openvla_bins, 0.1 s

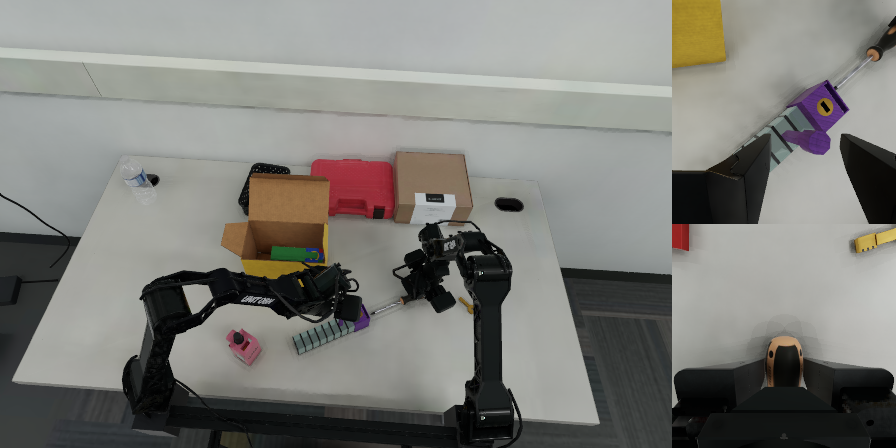R 260 197 1205, -2 56 83, 42 76 -50, 32. L -9 205 1025, 33 23 92, 93 8 -35, 41. Camera 1136, 2 -55 -84

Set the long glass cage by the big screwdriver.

128 128 128 128 128 128 0 126 127 127 131 138 137 133
